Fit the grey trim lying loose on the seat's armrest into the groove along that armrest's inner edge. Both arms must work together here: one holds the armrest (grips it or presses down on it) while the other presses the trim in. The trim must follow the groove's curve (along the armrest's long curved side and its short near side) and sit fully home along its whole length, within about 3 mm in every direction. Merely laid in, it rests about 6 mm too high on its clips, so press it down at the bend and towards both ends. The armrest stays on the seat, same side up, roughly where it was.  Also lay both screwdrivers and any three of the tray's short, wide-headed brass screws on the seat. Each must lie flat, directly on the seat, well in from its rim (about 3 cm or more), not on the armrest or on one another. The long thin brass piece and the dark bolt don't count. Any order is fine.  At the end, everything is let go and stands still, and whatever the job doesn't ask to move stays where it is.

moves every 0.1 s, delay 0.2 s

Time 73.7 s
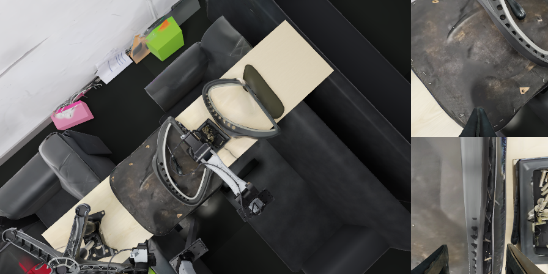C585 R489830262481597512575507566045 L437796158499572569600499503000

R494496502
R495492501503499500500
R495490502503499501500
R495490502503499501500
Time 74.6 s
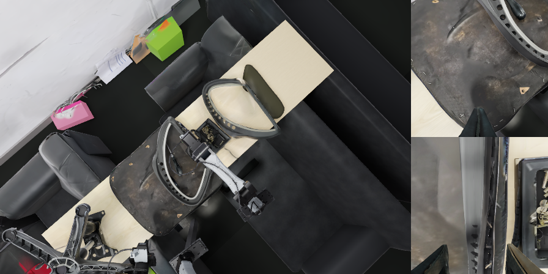C585 R489832262483598511575506566045 L437796158499572569600499503000

R501498500
hold
hold
hold
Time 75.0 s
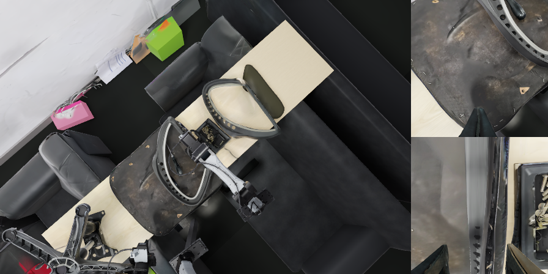C585 R488831262482598513574505567045 L437796158499572569600499503000

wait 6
R500507499499500498500
R500513499497500497500
R500518499497500496500
R500518499497500496500
R499521500496500496500
R499523500496500496500
R499524500496500495500
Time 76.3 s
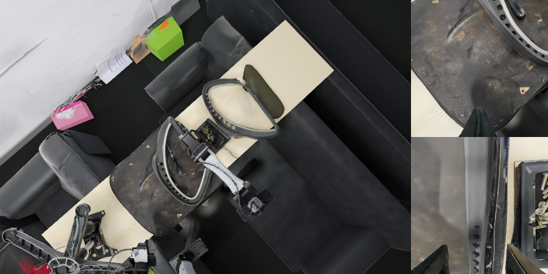C585 R488832262483598512574505567045 L437796158499572569600499503000

R500523500496500496500
R500522500496500496500
R500522500496500496500
R500521500496500496500
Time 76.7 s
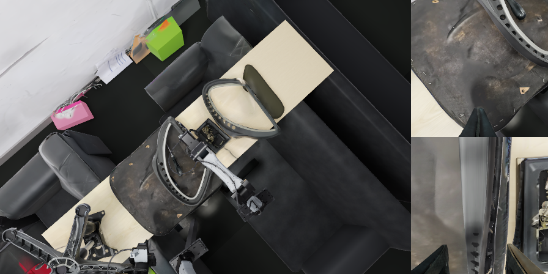C585 R488835262485598510574504567045 L437796158499572569600499503000

R500518500497500497469
R500514500497500497469
R500512500498500498485
R499512500
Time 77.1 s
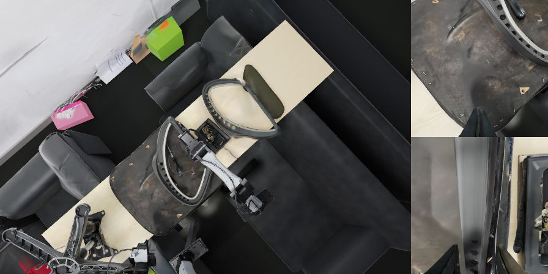C585 R488837262487599508574504567029 L437796158499572569600499503000

R499513499498500498500
R500512499498500498500
R500512499498500498506
R500512499498500498500
R500511499498500498500
R500511499498500498500
R500511499498500498500
R500511499498500498500
R500511499498500498500
R500511499498500498500
R500511499498500498500
R500511499498500498500
R500511499498500498500
R500511499498500498500
R500511499498500498500
R492511493498502498500
R485510487498504498500
R479509482498505498500
R477509479497506498500
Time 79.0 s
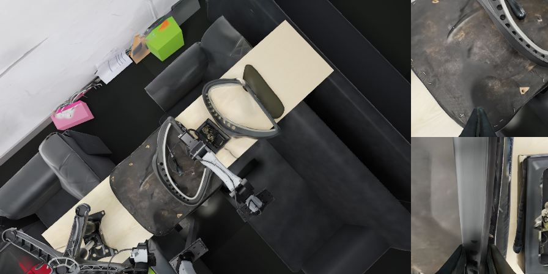C585 R488837262487599509574504567019 L437796158499572569600499503000

R480508480497506499500
R485507484497506499500
R489506486497506499500
R490505488497505499500
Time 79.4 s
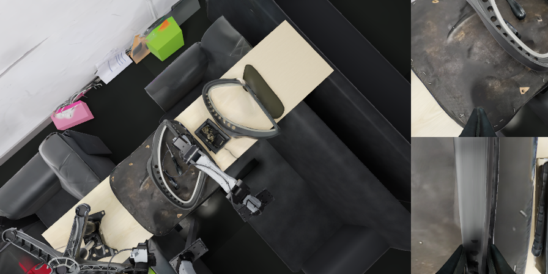C585 R481838258488599510576502565019 L437796158499572569600499503000

R490504488497505500500
R490504488498504500500
R490503487498504500500
R489503487497504500500
